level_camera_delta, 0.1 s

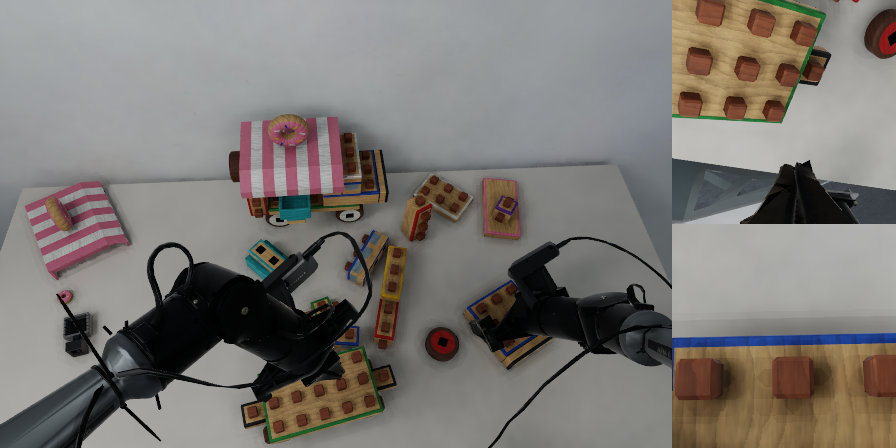R 271 776 326, -27 87 42, 86 2 51, 99. L -3 614 186, 46 89 0, 74 -38 55, 0. Camera 800, 0 84 54, 100 0 0

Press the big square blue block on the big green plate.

R499506502500500500501 L500500500
